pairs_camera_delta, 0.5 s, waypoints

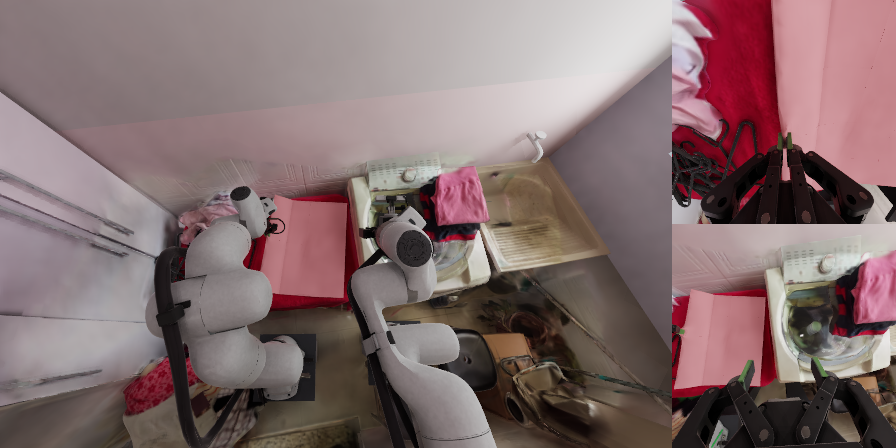R 150 20 792, 0 -8 100, 100 -2 0, 91. L -321 44 1100, 0 43 90, 100 5 -2, 9. Camera 1119, 0 -42 -91

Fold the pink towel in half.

L: position x=+83 y=-36 z=-93 rotation rx=+1.0 ry=-0.5 rz=-0.6 grip=-9
